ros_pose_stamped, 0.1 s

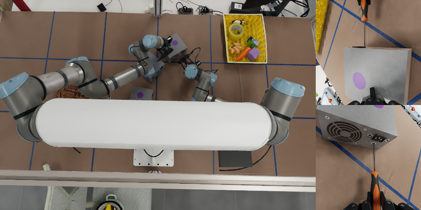R 543 -263 44, 48 -19 -86, 49 -75 44, 23. L 689 -91 100, 39 -42 -82, -45 69 -57, 0. Camera -147 -9 1627, 25 -1 -97, 1 -100 1
right_pose: {position: {x: 0.5434, y: -0.2629, z: 0.0436}, orientation: {x: 0.913, y: 0.310, z: 0.204, w: 0.173}}
right_gripper: {position: 0.0235}
left_pose: {position: {x: 0.6889, y: -0.0907, z: 0.1001}, orientation: {x: -0.285, y: 0.909, z: -0.273, w: 0.131}}
left_gripper: {position: 0.0000}

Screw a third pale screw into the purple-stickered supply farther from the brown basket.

right_pose: {position: {x: 0.5404, y: -0.2562, z: 0.0439}, orientation: {x: 0.847, y: 0.322, z: 0.247, w: 0.343}}
right_gripper: {position: 0.0000}
left_pose: {position: {x: 0.6859, y: -0.0876, z: 0.0932}, orientation: {x: -0.286, y: 0.911, z: -0.267, w: 0.128}}
